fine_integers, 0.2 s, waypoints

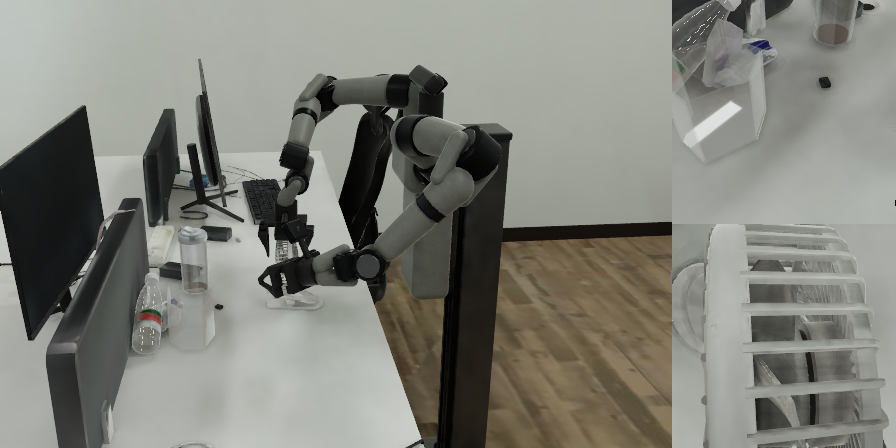R 376 -25 147, 0 -1 -100, 99 -13 0, 89. L 409 243 206, 60 -72 -34, -77 -64 0, 89. Base. Camera 468 1735 864, -11 -93 -34, -99 12 0
37571,-2473,14715,23571,20674,-88,8922,40937,24287,20604,20248,-9541,14206,8923,0,0,0

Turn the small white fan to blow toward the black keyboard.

37643,-2334,14564,23534,20629,-170,8294,41003,24287,20685,20260,-9695,14230,8923,-43,-20,0
